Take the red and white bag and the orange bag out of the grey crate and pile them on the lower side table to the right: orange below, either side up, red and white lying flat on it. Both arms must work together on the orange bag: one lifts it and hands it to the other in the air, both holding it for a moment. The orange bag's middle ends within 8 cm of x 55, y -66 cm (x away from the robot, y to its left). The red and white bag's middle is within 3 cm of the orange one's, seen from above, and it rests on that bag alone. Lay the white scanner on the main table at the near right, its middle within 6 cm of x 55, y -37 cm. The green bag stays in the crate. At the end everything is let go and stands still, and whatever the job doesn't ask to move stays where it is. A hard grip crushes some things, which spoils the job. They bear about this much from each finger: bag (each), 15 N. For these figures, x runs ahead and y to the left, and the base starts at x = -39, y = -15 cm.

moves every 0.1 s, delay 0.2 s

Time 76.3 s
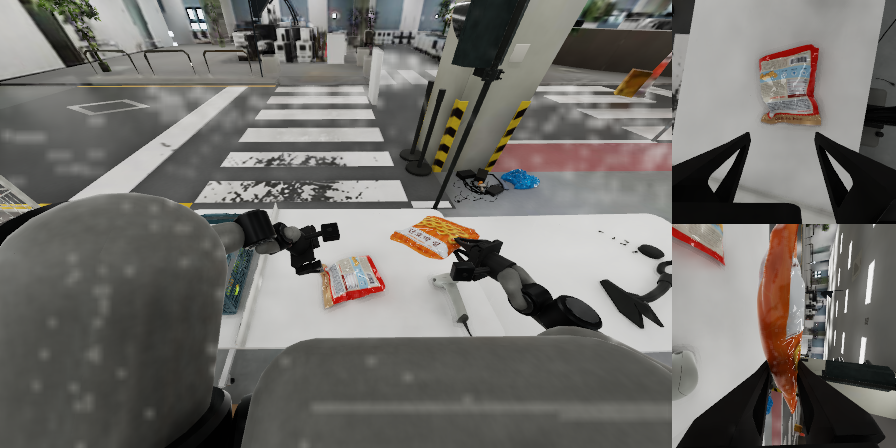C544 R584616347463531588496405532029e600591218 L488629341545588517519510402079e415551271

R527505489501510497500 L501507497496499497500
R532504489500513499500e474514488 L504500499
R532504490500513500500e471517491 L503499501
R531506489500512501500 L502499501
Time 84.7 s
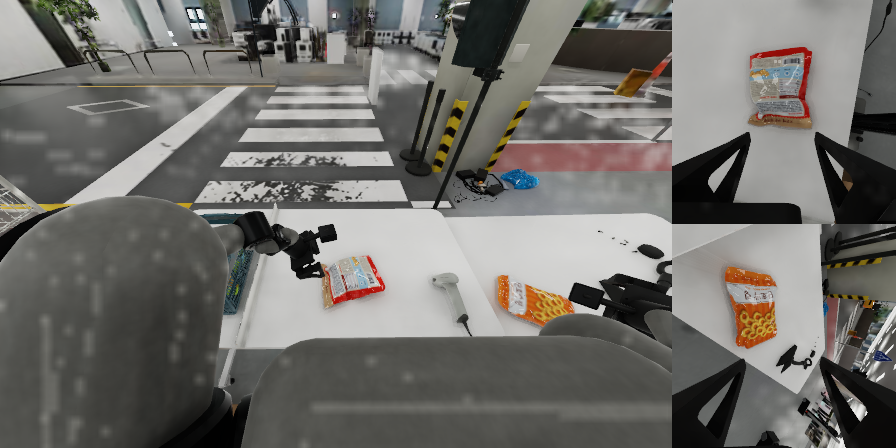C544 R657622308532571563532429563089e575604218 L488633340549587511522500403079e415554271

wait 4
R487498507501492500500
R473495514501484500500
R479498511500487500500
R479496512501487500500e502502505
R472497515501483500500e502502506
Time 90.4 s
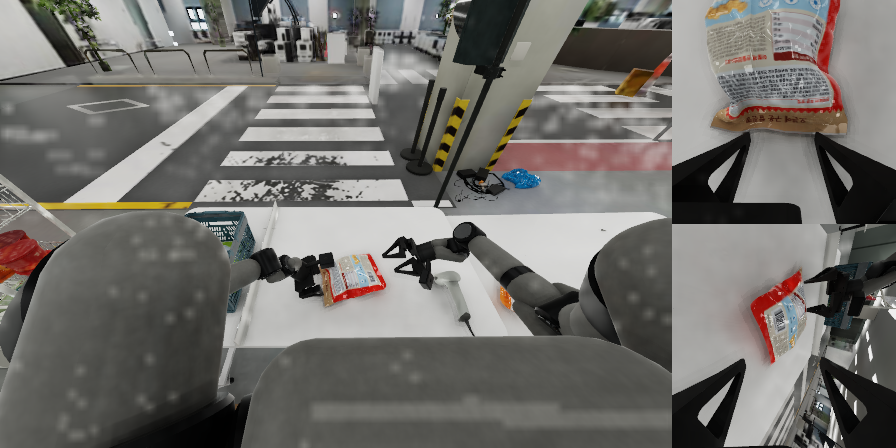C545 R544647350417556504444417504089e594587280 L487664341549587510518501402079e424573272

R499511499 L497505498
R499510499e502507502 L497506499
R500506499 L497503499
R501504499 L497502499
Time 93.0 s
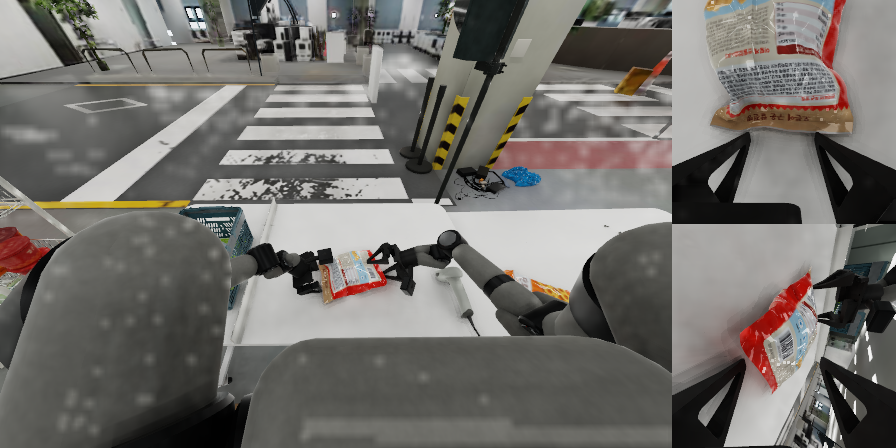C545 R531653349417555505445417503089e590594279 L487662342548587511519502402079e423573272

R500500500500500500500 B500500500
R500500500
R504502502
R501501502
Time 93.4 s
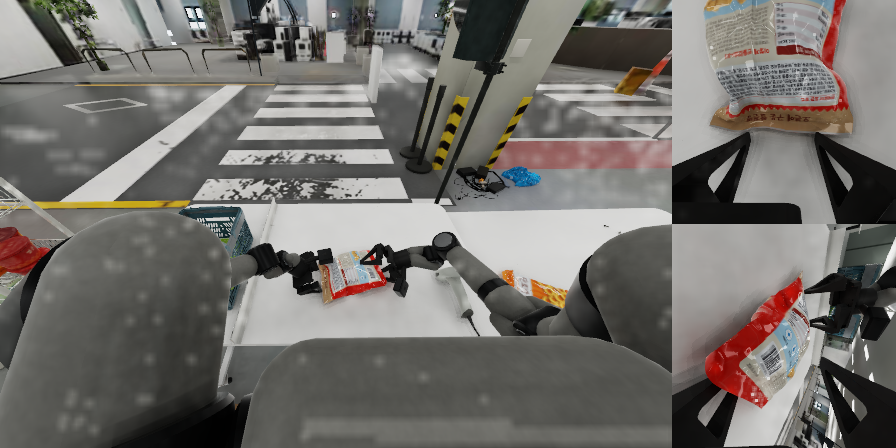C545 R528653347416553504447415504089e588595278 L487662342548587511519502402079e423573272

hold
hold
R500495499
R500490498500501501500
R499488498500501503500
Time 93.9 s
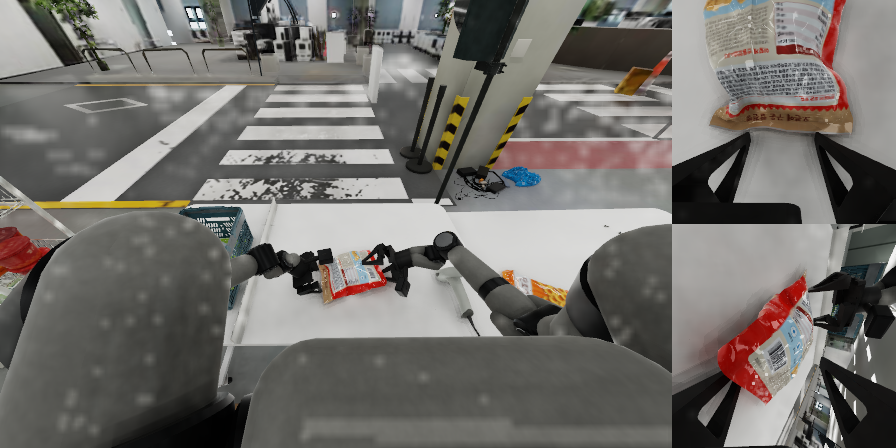C545 R528652348416555504445416504089e589595278 L487662342548587511519502402079e423573272

R499493496500500503500
R497496495500500504500
R495493497500500505500
R496495498500500504500e504497500
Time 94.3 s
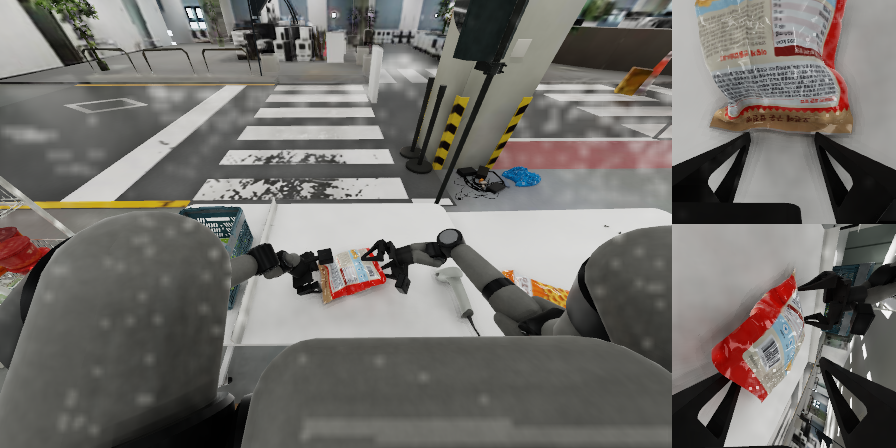C545 R527648348415552505448415503089e590595277 L487662342548587511519501402079e423573272

R498497498e504497501
hold
hold
hold
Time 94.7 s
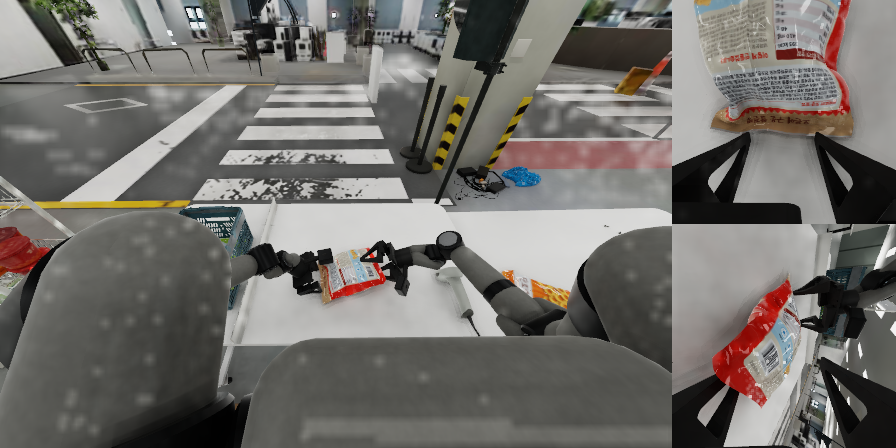C545 R526647346413549504451413503089e591595276 L487662342548587511519501402079e423573272

hold
hold
hold
hold
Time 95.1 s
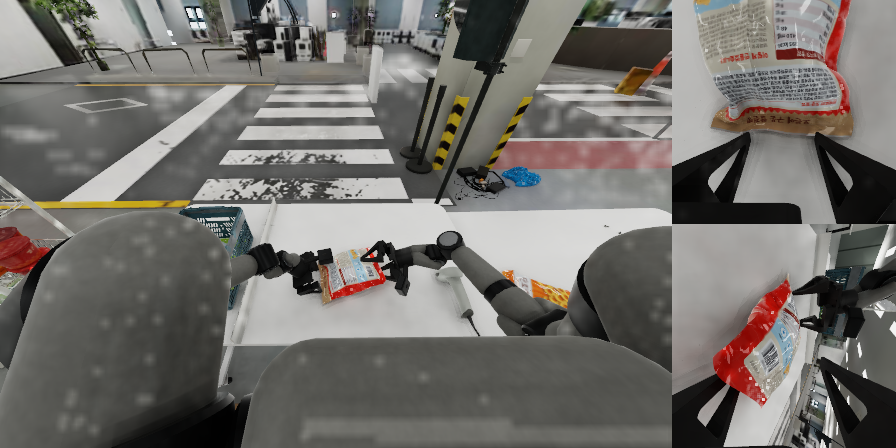C545 R526647346413549505451413503089e591595276 L487662342548587511519501402079e423573272

R497499500
R495498499500500502500
R495499499
R494499499
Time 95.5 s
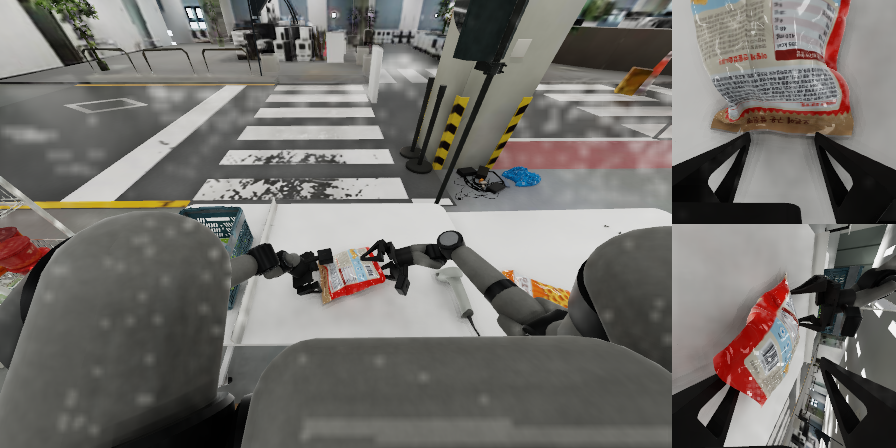C545 R526646347412548505452412503089e591595276 L487662342548587511519501402079e423573272

R493498499500500502500
R493498499
R496502498
R497501499
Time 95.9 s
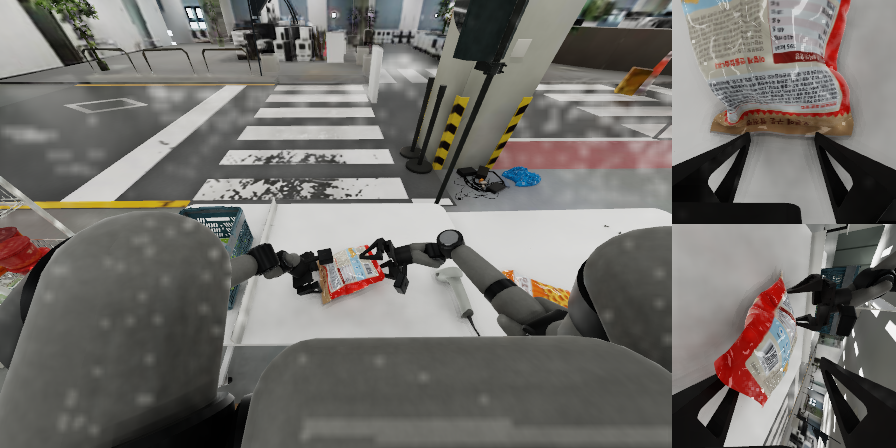C545 R525645347412547505453412503089e591595276 L487662342548587511519501402079e423573272

R497501499
R497501499
R497501499
R498501499
R498501499
R498501500
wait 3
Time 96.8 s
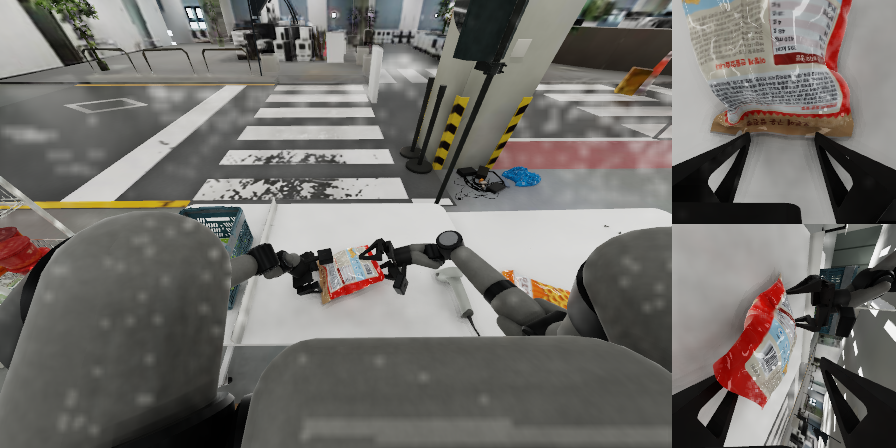C545 R524645347411546505454411503089e591595276 L487662342548587511519501402079e423573272

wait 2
R496500499
R491499498500500501500
R492499498
R491499497
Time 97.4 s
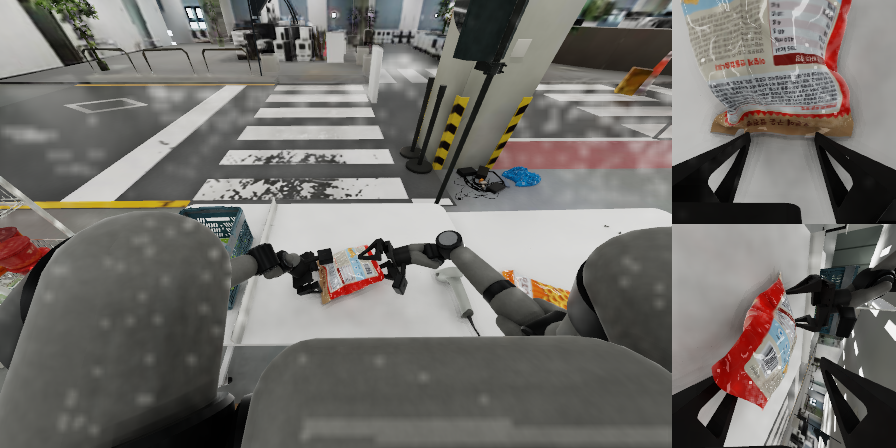C545 R523645346412546505454411503089e590595276 L487662342548587511519501402079e423573272

R491499498
R493500498500500502500
R494501498500500502488
R495503498500500502488
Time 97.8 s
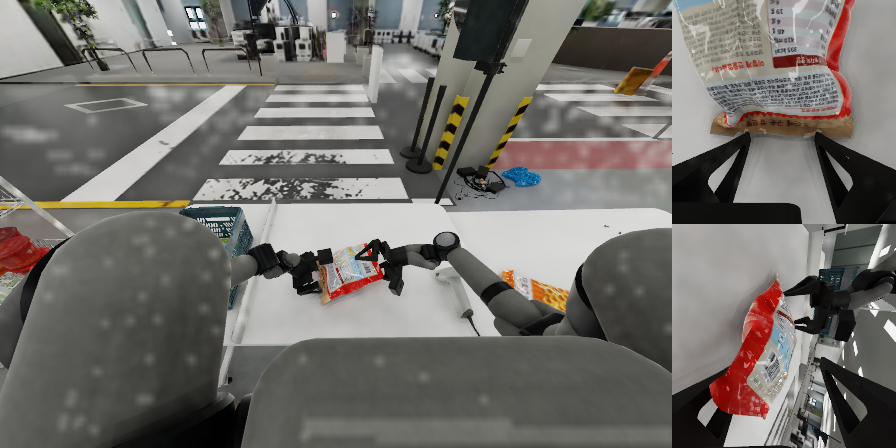C545 R521645346411546505454411503087e590596275 L487662342548587511519501402079e423573272

R495504498500500502482
R497505499500500502489
R499507498500500501483
R499507498500500501489
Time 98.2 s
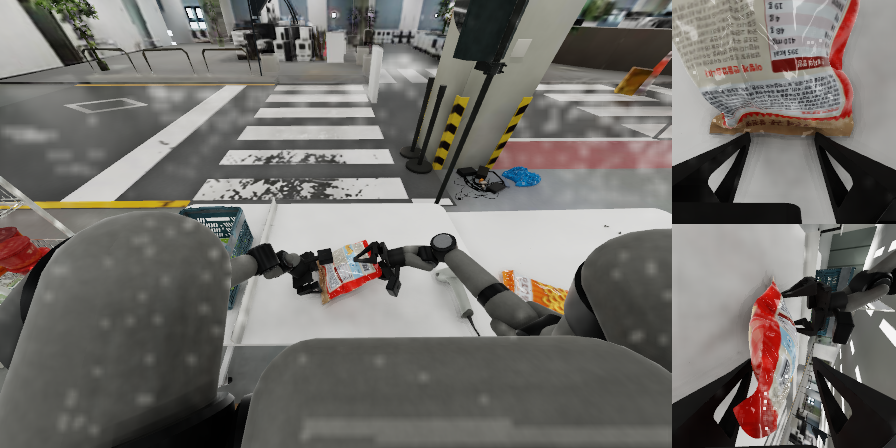C545 R519645345410543505457410503063e589597275 L487662342548587511519501402079e423573272

R499505499500500501494
R498503499
R498502499
hold
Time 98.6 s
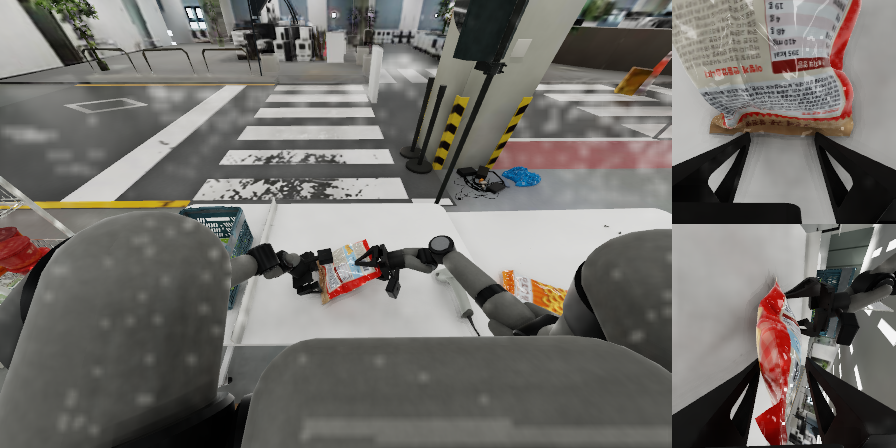C545 R519647345410543505457410503054e588597275 L487662342548587511519501402079e423573272

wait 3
R500502499500500500495
R501503499500500500495
R501503500500500500494
R501503500500500500494
R502503500500500500494
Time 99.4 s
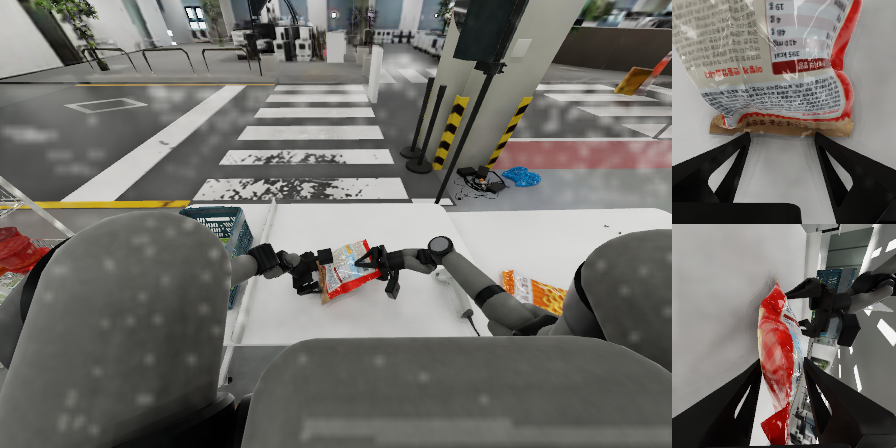C545 R519647345410542505458409503048e588597275 L487662342548587511519501402079e423573272

R502503501500500500494
R502503501500500499494
R502504501500500499494
R501503500500500499494
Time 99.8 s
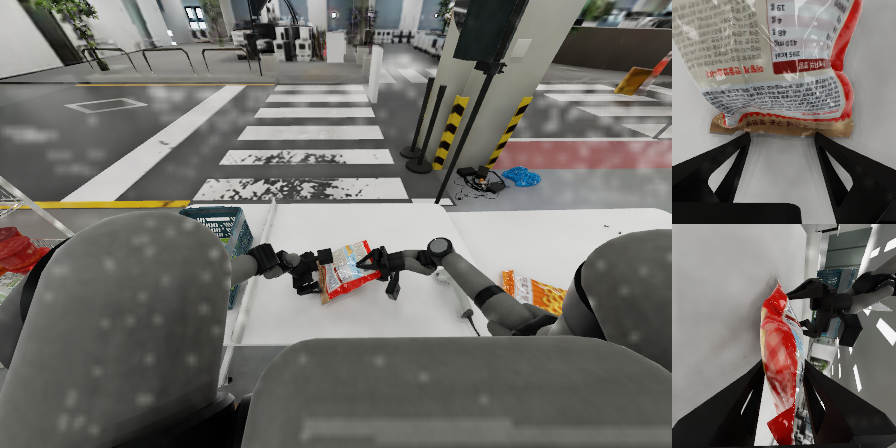C545 R519648345409542505458409503041e588597275 L487662342548587511519501402079e423573272

R501503500500500499495
R501502501500500499507
R502501501
R502502501
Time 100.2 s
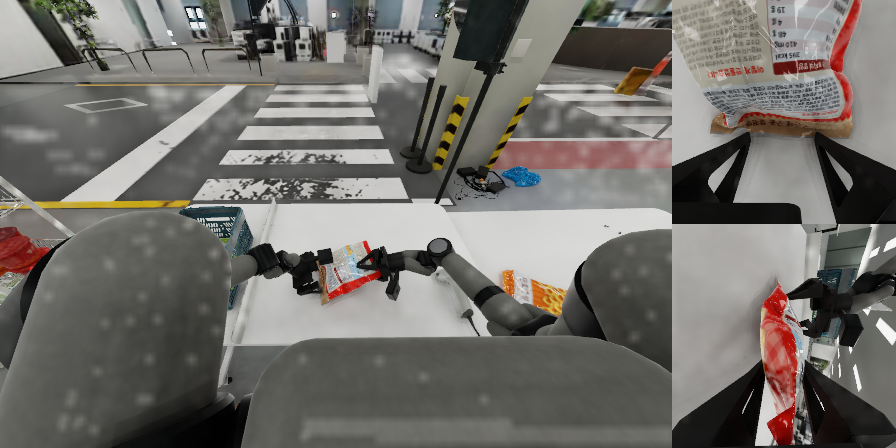C545 R519648345409542505458409503041e587597275 L487662342548587511519501402079e423573272

R501502500
R501502500
R501502500
R501502500
R501502500
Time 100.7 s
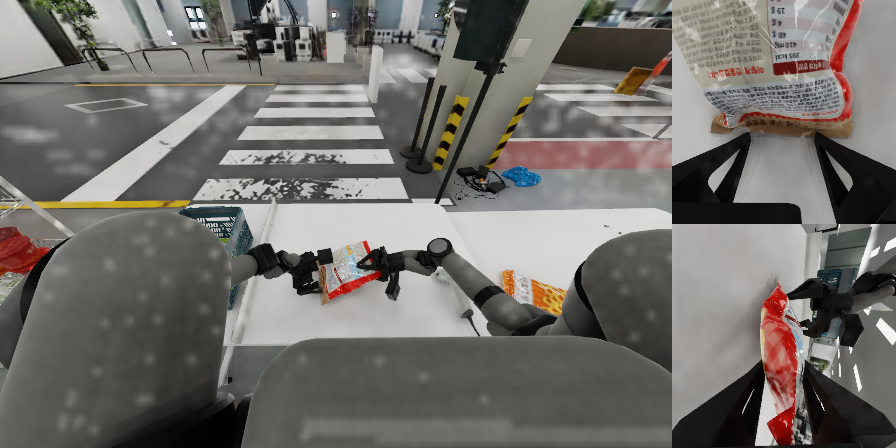C545 R519648345409542505458409503041e587597275 L487662342548587511519501402079e423573272

R501502500
R501502499
R501502499
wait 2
R502499501 L487494498
R504497501 L474487496
R503497501 L475491497
R505495501 L475485500
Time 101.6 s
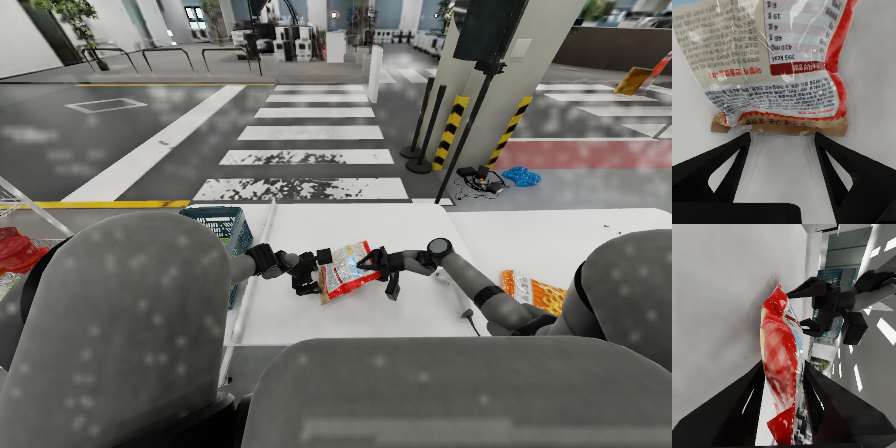C545 R519648345409542505458409504041e588597275 L484660340549586509518500402079e421570271

R507493501 L480474499
R506494501 L484479501
R507480502501507502500 L481477504
R509466503501514503500 L485468499
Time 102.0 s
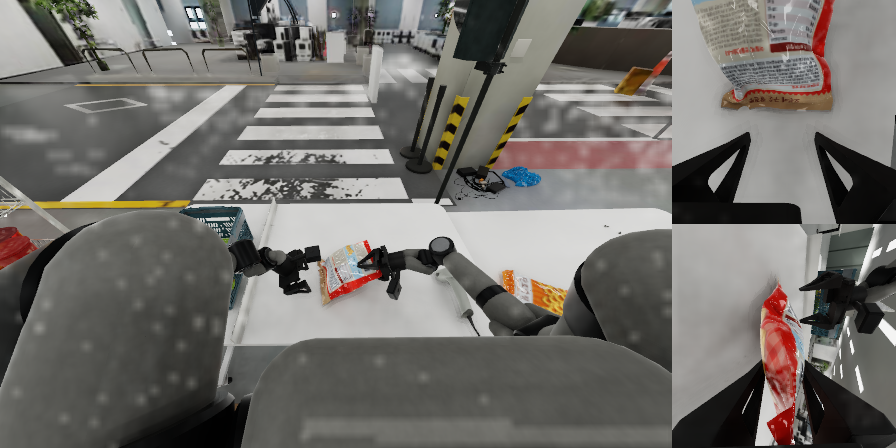C545 R520647345410543505457410504041e590597273 L476653340548587510519501402079e416561268

R512459502501517503500 L483459499
R514465497499517502500 L479459501
R518466497500517503500 L480459501
R523468499501517502500 L482458501
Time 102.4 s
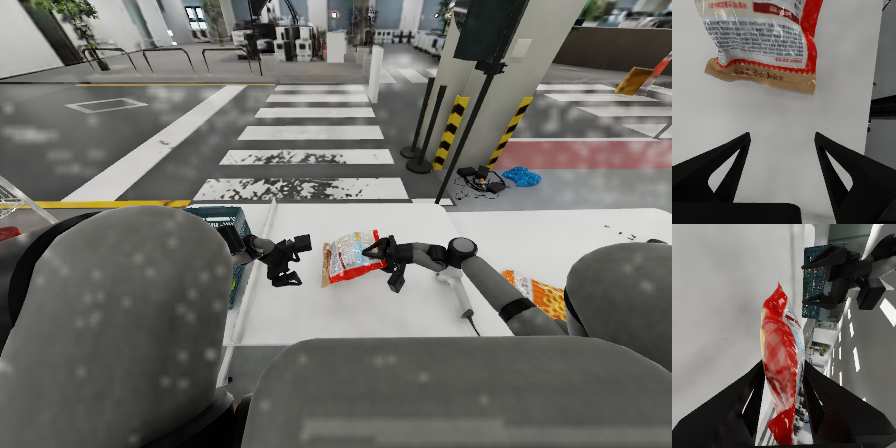C545 R524631347412541525460409511041e597597262 L472639338549587509519500402079e413550265

R527477498500517501500 L482460501
R528482496500516502500 L483462501
R521490495500511502500 L488473501
R522493495500511502500 L493487502
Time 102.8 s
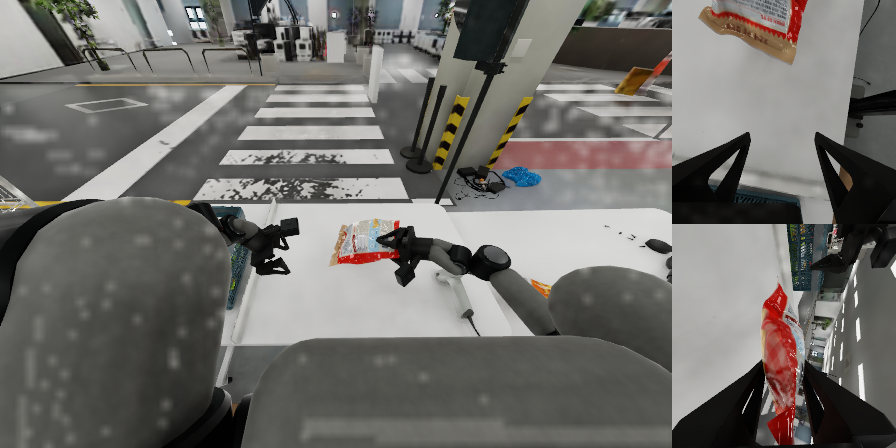C545 R535620348421539547465408518041e604596248 L466624337549587509519500402079e411538261

R529491497500513502500 L498497502
R529491498501512502500
R527495496500512502500
R530492496501513502500
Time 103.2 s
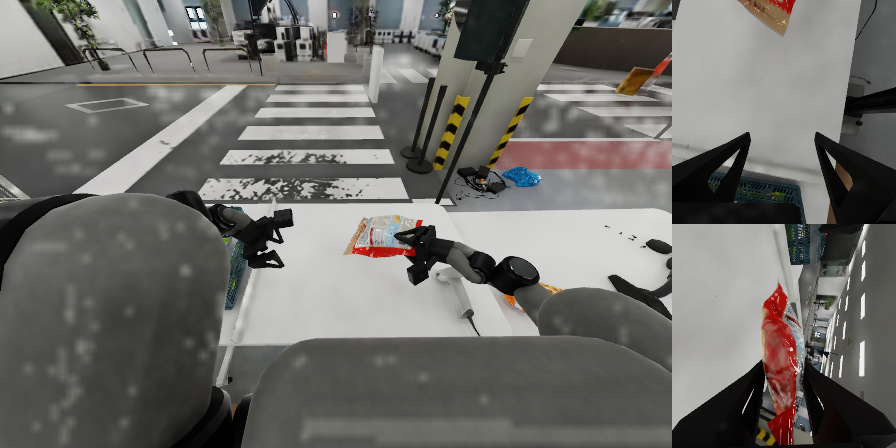C545 R548617347431539561470408524041e605595236 L465620338548587510519501402079e411533260

R529492498501513502500
R528492498501513502500
R531489498502514503500
R530490499502513502500
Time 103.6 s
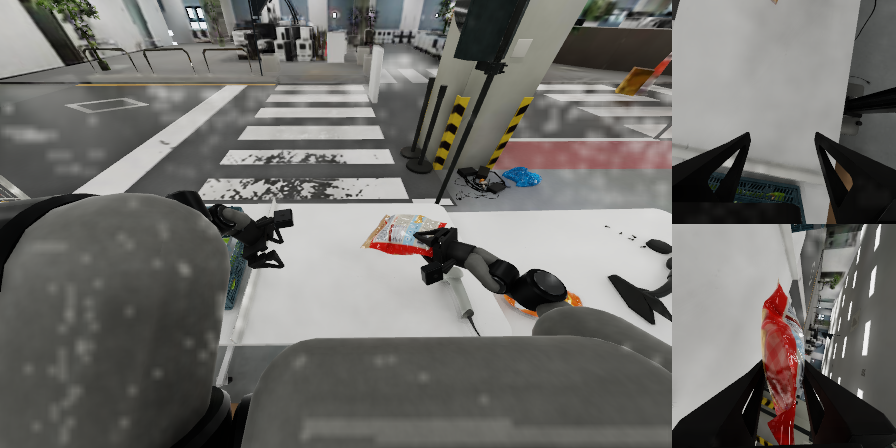C545 R560614347444538573475408529041e602596227 L465620338548587510519501402079e411533260

R529492498502513502500e479512482
R532491498502514502500e476513483
R531491498502513503500
R531492497502513503500
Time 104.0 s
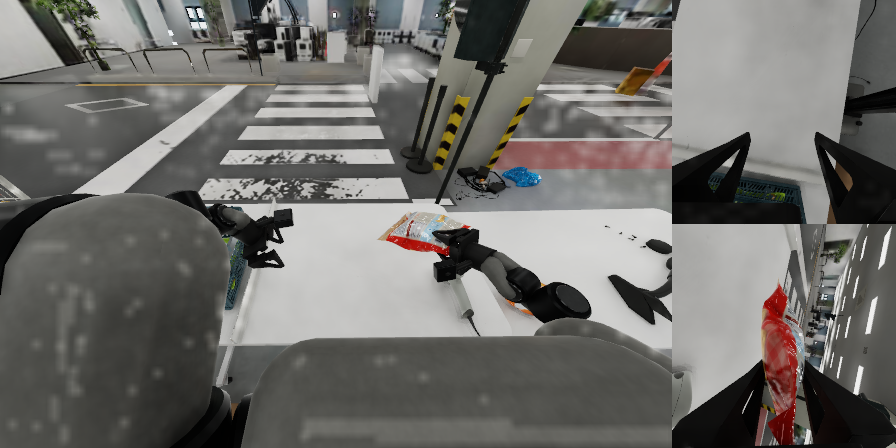C545 R572612346456537582480407532041e597599220 L465620338548587510519501402079e411533260

R533492496503514502500
R532494496503513501500e476512491
R532497495502512501500e474513494
R535497494502514501500
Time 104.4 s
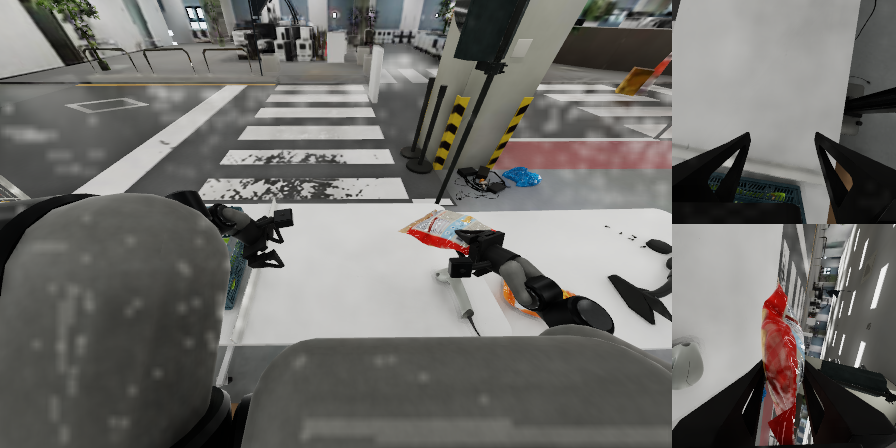C545 R584611345471536589488407534041e590601216 L465620338548587510519501402079e411533260

R535497494502513501500
R535501492502513500500
R536503491502513500500e476510500
R538504490502513500500e474512503
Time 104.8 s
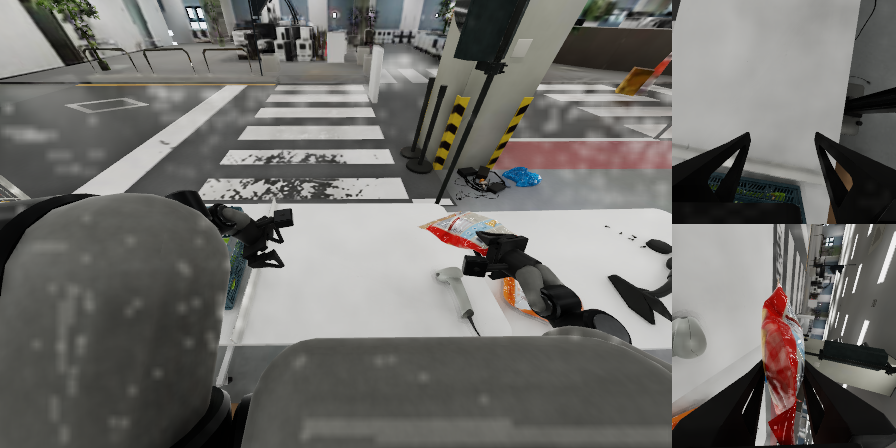C545 R597610343486535593494406534041e582605214 L465620338548587510519501402079e411533260

R537504490503513501500
R536502491503512499500
R537504490503512499500
R526502493503508499500e482509509
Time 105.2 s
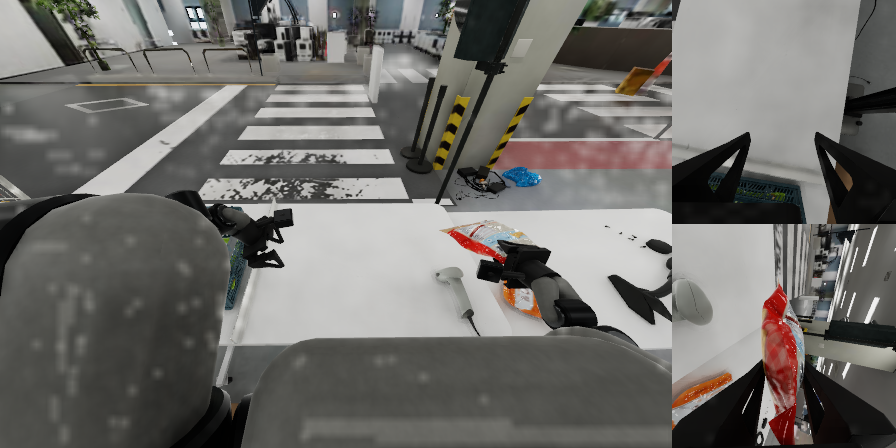C545 R611614339502535594500406535041e575608214 L465620338548587510519501402079e411533260

R525502492503508500500e479511512
R530501492503510500500
R538504489502513499500
R525503492502509500500
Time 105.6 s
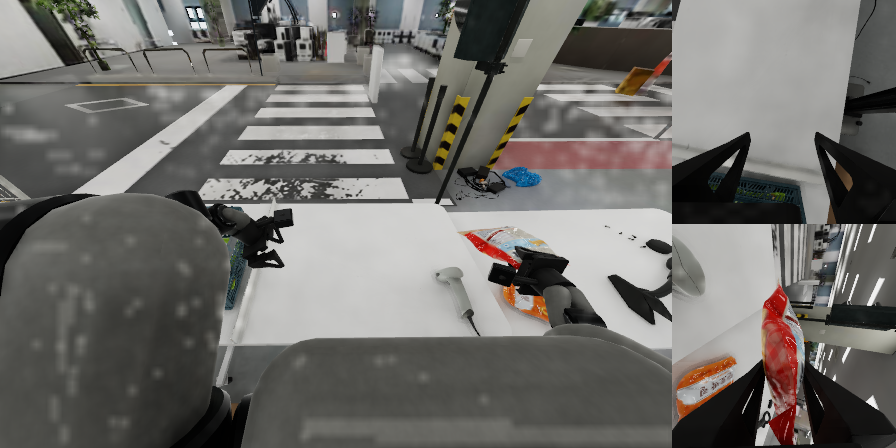C545 R624617335516534593505406534041e569610217 L465620338548587510519501402079e411533260

R525501493504508499500e488507513
R531502491504510499500e488508517
R538504488503513499500
R524500493503508499500
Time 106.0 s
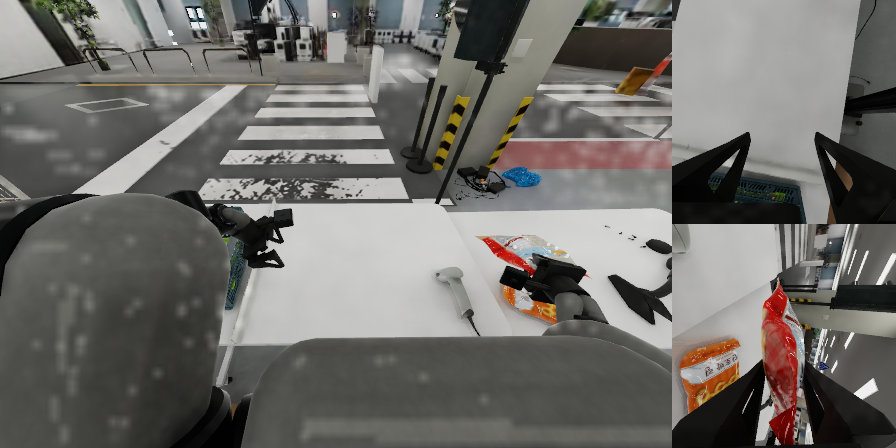C545 R634620331526534591509406532041e567611219 L465620338548587510519501402079e411533260

R524501493503509499500
R529506491503511499500
R533509489503513499500e494505516
R531514489503512498500e495505516
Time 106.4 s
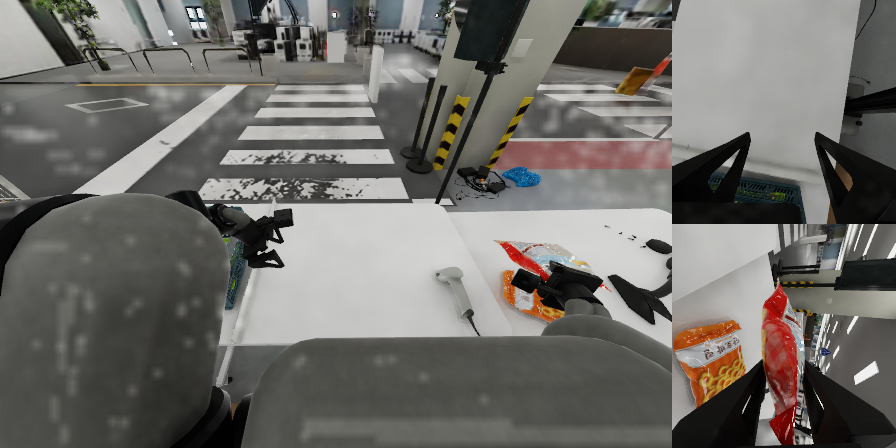C545 R646625327540533586514406530041e565613224 L465620338548587510519501402079e411533260

R529516490504511498500
R522514493503508498500
R516519494503506499500
R513523496504506498500
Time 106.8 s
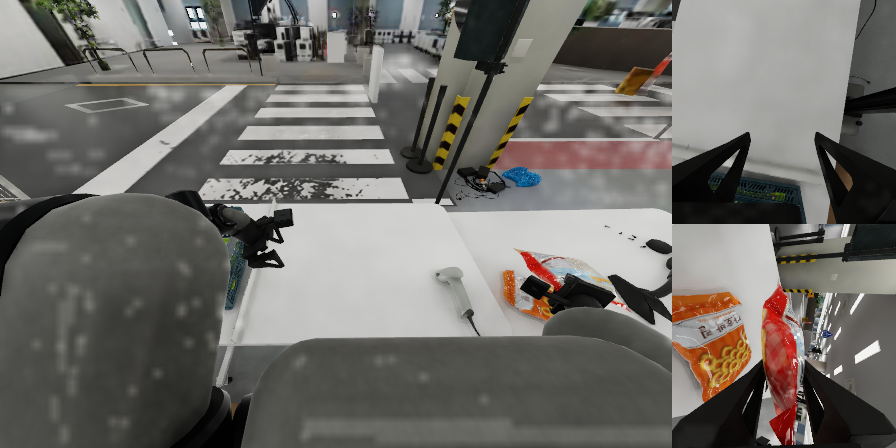C545 R655632323551532580517405528041e564614228 L465620338548587510519501402079e411533260

R512522495503505498500
R509522495503505498500
R509520497503505497500
R507521499502504498500
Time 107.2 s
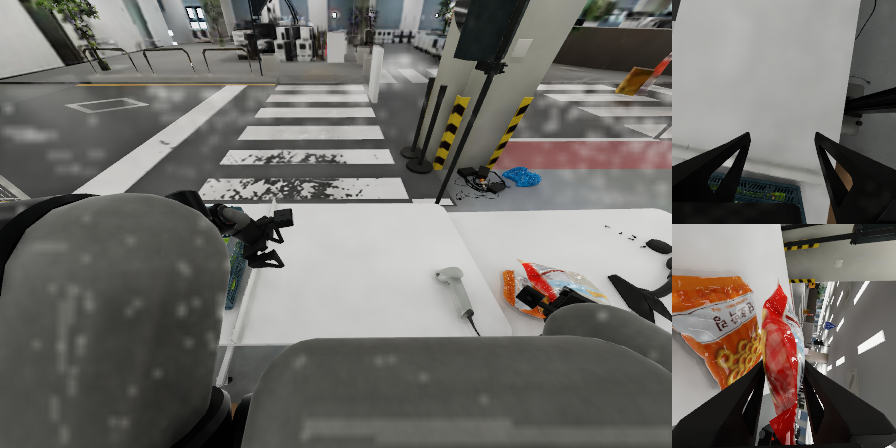C545 R659643321556530577517405524041e565614231 L465620338548587510519501402079e411533260

R505511499502503498500
R505506500503502498500
R504505502503501497500
R503507501
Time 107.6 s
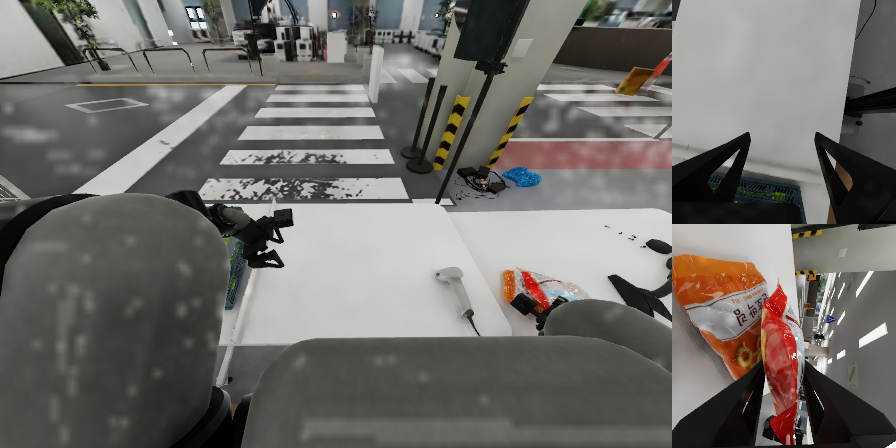C545 R661651320560529575519404522041e565615233 L465620338548587510519501402079e411533260

R504504500
R505499500
R503500501
R502503500
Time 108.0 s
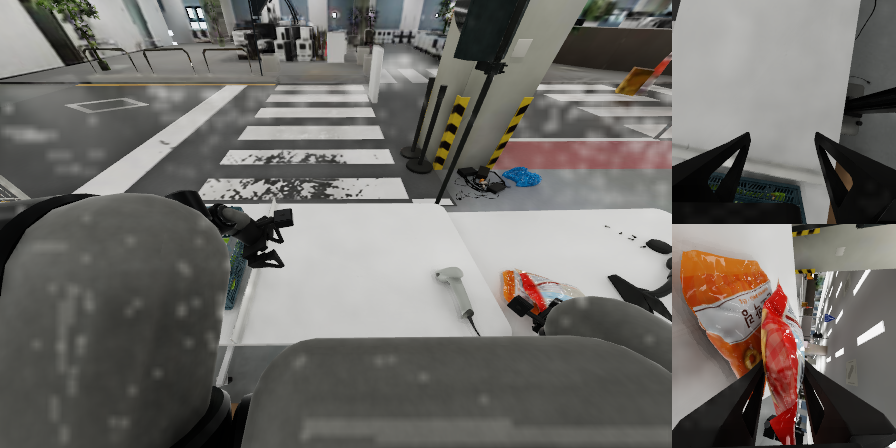C545 R661655320560528575518404521041e567614235 L465620338548587510519501402079e411533260

R502505500
R502506500
R502506499
R501505499
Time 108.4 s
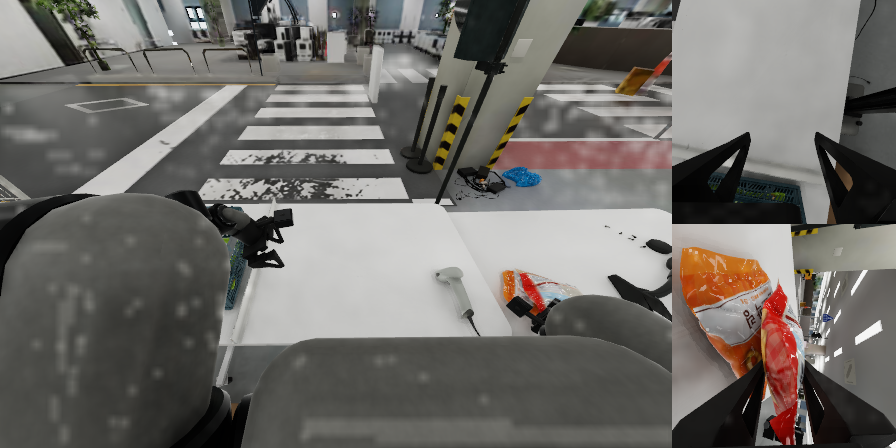C545 R661656320561526575517404520041e567614236 L465620338548587510519501402079e411533260

R501502499
R501502498
R501502498
R501501498
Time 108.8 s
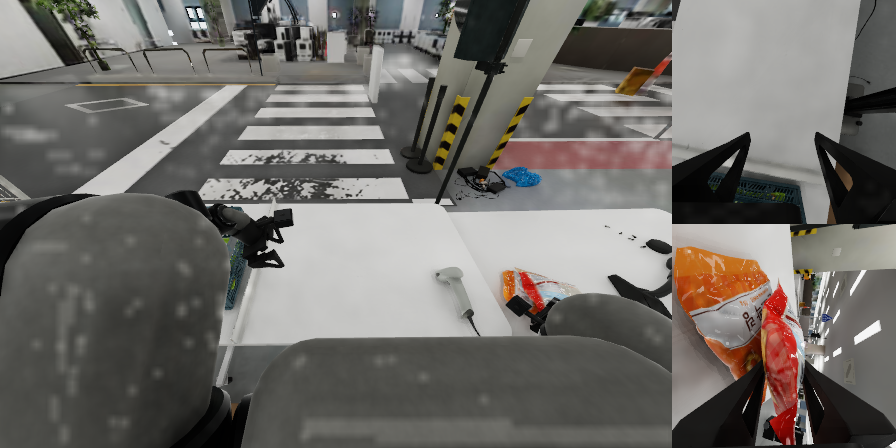C545 R662656321561526575517403520040e568614236 L465620338548587510519501402079e411533260

R501501498
R501501498
R501501499
R500502499
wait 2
R501498500499501501505
R502494501
R502493502498500502529
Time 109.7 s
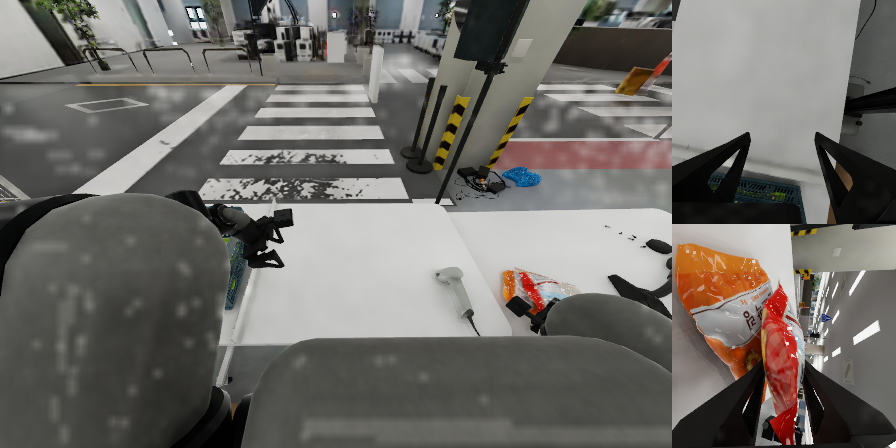C545 R662656321561526575516403520040e568614236 L465620338548587510519501402079e411533260

R501491502498500502529
R500493501494500506530
R498496500490500510515
R496500497488500512507
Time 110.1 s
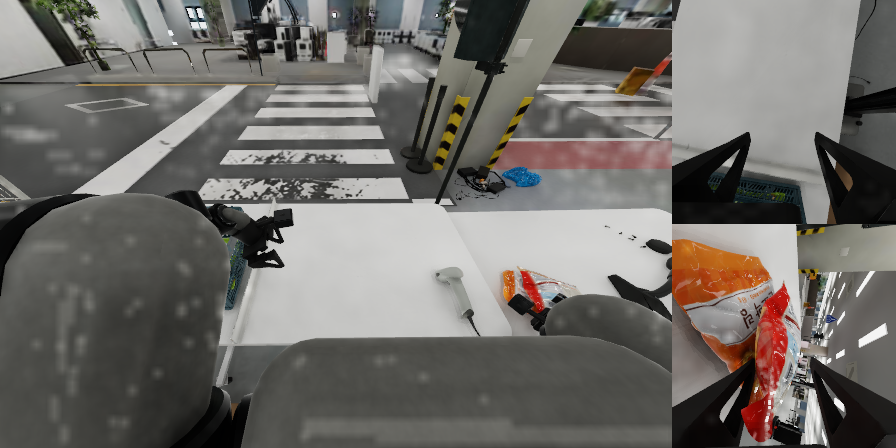C545 R662655321559535573520406528072e568614235 L465620338548587510519501402079e411533260

R494501496488500512500
R490501491491501510506
R487499487494501507506
R483501482496501505500
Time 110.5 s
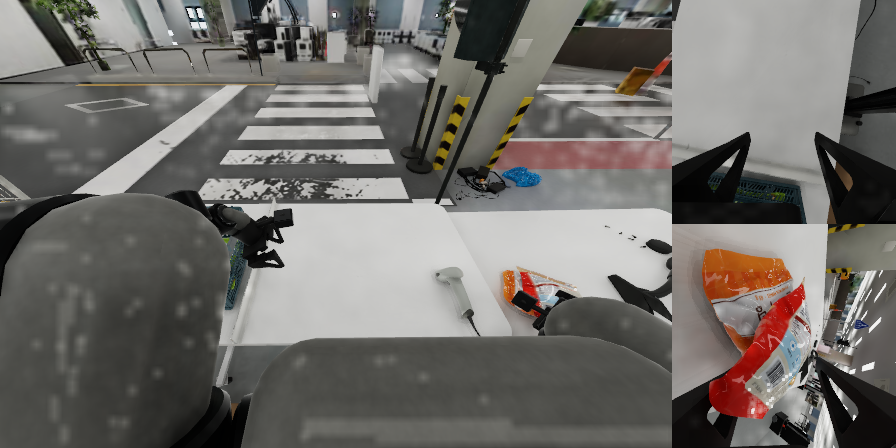C545 R660656318552557563535418546083e565614232 L465620338548587510519501402079e411533260

R482500479497500504500
R484486484498498504506
R488471489498497504506
R493453498499495502500
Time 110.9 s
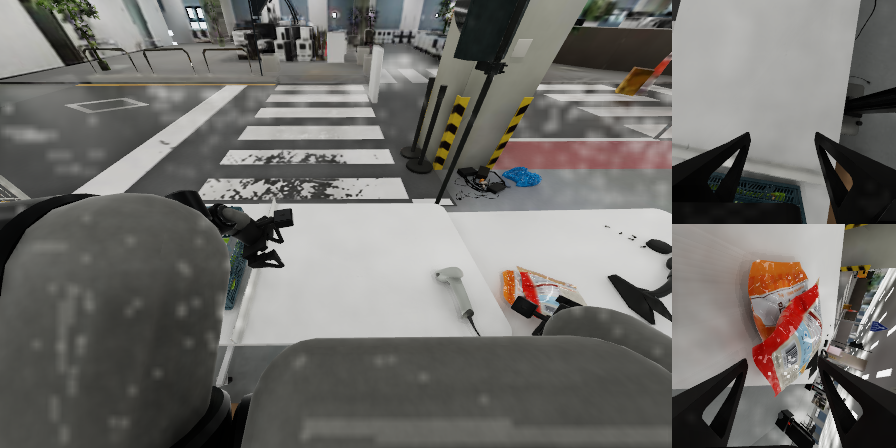C545 R654655310549564559539423551087e561614228 L465620338548587510519501402079e411533260

R494443504499493502500
R495439505499492501500
R496438506498491501500
R495439507498491501500
